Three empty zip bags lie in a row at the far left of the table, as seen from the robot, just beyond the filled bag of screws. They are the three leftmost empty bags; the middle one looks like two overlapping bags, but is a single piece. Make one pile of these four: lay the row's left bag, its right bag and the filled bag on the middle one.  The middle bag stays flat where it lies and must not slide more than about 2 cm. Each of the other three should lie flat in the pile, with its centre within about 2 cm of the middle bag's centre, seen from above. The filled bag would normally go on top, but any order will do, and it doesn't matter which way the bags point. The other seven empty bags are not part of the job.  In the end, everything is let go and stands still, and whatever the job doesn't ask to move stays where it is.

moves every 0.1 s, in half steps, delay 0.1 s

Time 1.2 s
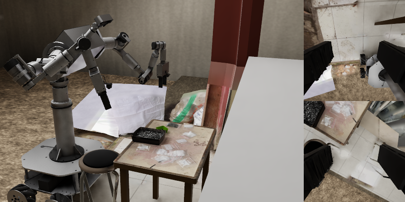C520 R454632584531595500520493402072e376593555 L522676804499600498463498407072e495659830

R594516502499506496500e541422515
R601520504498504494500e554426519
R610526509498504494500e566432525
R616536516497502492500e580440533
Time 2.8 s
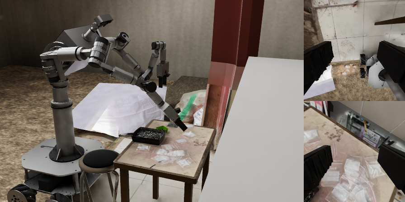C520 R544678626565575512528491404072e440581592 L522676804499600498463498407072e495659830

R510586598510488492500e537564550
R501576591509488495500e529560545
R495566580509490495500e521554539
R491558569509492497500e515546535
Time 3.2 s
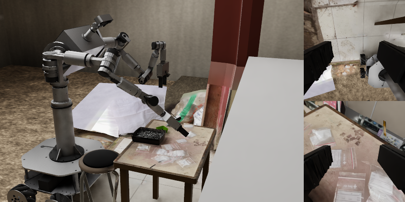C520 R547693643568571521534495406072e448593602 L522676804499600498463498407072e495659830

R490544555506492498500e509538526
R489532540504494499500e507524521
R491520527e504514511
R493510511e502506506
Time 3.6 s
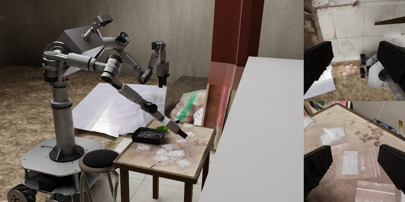C520 R547701655569567529539499408072e450601607 L522676804499600498463498407072e495659830

R498502505
R497502503
R496504501
R496502501
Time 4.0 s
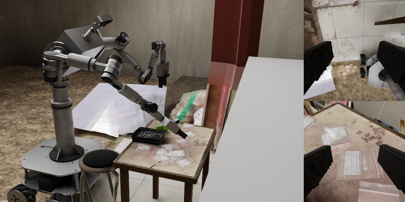C520 R547702657569567529539499408072e450602608 L522676804499600498463498407072e495659830

R497502503
hold
hold
hold
R497508510502500499460
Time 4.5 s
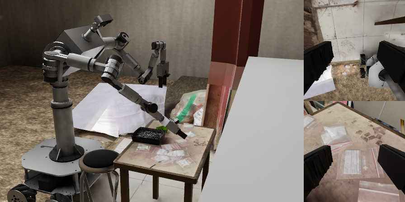C520 R546703656569567529539499408072e450602608 L522676804499600498463498407072e495659830

R496514518502498499460
R495518521500498500486
R497516520
R497518520
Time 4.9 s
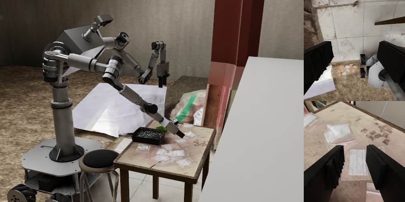C520 R546705660568566530540500408034e451603611 L522676804499600498463498407072e495659830

R496520518
R496522512
R498522507
R499518504
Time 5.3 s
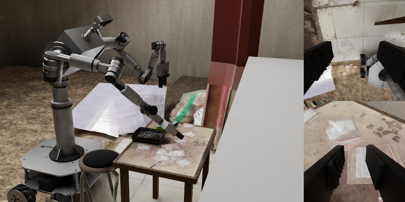C520 R545710663568566530540501408033e453604617 L522676804499600498463498407072e495659830

R499512503e497516497
R498510501e495516493
R500508500500500500467
R500502500500498500467
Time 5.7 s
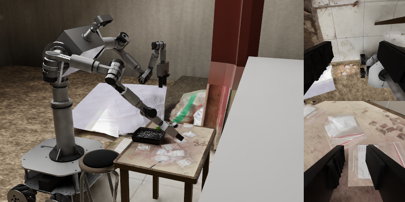C520 R546712664569566530541500409021e453607618 L522676804499600498463498407072e495659830

R499500498500500500492
R500500500500500500492e502496506
R498502501500500500492
R497490497
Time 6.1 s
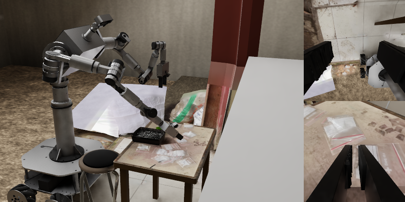C520 R546712664569566530540500409009e453607617 L522676804499600498463498407072e495659830

R495478493
R498474494
R501474497
R503472501
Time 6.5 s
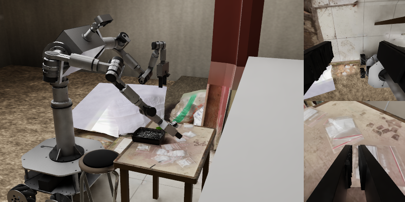C520 R544709662568567530540500408009e453603618 L522676804499600498463498407072e495659830

R502470499
R502482499
R502494499
hold
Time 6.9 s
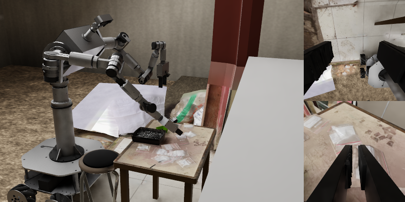C520 R545704663569566530540500409009e454597618 L522676804499600498463498407072e495659830

hold
R506496500e499502498
R521486505499502498492e499508496
R539474509499502496492e497512499
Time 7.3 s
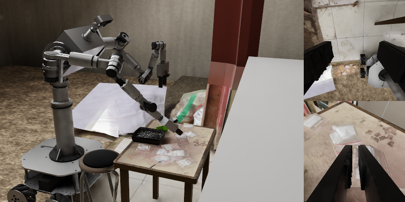C520 R546703663569566530541499409009e454598618 L522676804499600498463498407072e495659830

R554464508496502495492e497518499
R563456503499506496492e499518504
R562454495499506498492e497520503
R557454486500506500492e496522501
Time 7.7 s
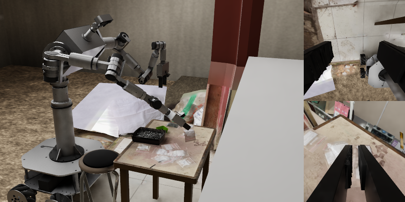C520 R556696664571565527539496408009e453602617 L522676804499600498463498407072e495659830

R549456478503506501492e496522499
R540462475505504502492e496520499
R528474473506504504492e498516501
R520482478505504502492e498512501
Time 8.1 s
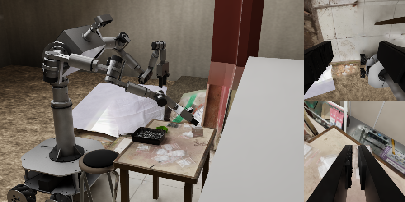C520 R567686659570566526536498407009e452607617 L522676804499600498463498407072e495659830

R510490486e498506501
R502496495e500500500
hold
hold
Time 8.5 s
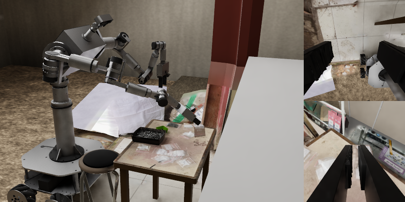C520 R569684656570566526535499406009e452608617 L522676804499600498463498407072e495659830

hold
hold
R497506510
R492510520
R491510522
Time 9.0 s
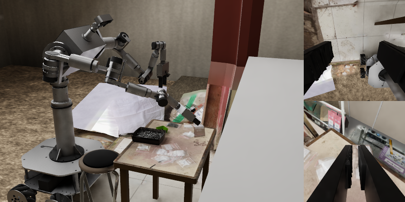C520 R569685657570566526535500406009e452608617 L522676804499600498463498407072e495659830

R491510522
R491510522
R491510522
R491510522
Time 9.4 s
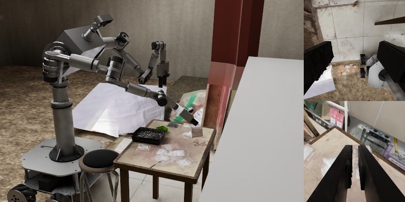C520 R567688662570567526535500406009e452608619 L522676804499600498463498407072e495659830

R490512520
R490512520
R491510522
R491510522
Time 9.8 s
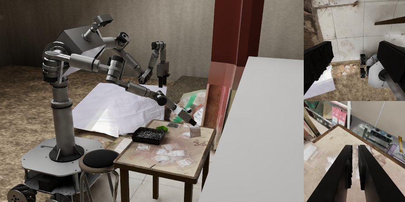C520 R565690666570566526535500406009e453607621 L522676804499600498463498407072e495659830

R491512522
R491512522
R490512520
R492512520
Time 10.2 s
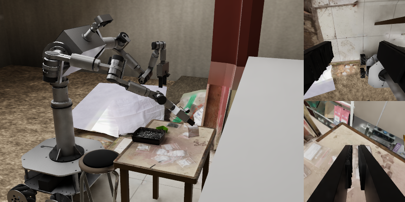C520 R563693671570566526535500406009e454607624 L522676804499600498463498407072e495659830

R493512522
R491514522
R490516520
R492516520
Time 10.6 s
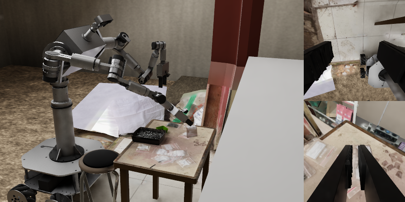C520 R561695676570566526535500406009e454607628 L522676804499600498463498407072e495659830

R492516520
R492518518
R492518518
R493518517
